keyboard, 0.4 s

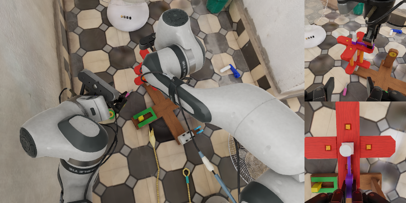R 93 753 361, 0 100 1, 87 -1 49, 12. L -72 654 246, 44 66 61, 81 0 -59, 60. Camera 1003, 8 95 30, 100 -8 0

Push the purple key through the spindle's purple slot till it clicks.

R> a6 w10 x12
